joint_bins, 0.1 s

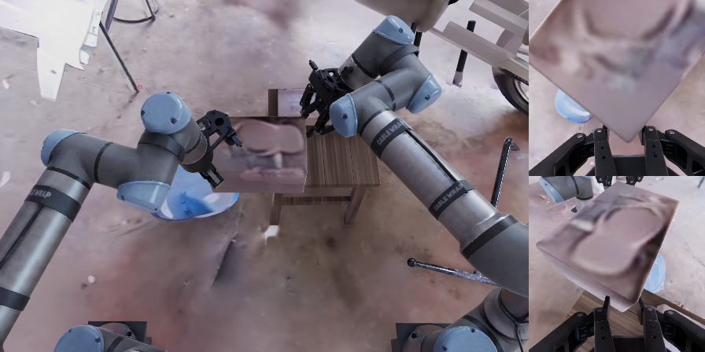R joints -59 -106 -83 -76 127 -89, 521 -84 518, -25 55 -79, 87 49 7, 40. L joints -107 -81 -102 -81 86 32, 388 146 523, 8 -10 -99, -76 -65 0, 41. Camera 0 3 1381, 41 1 -91, 1 -100 -1

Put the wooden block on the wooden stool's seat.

124 127 128 125 128 123 6 124 122 133 129 129 124 8
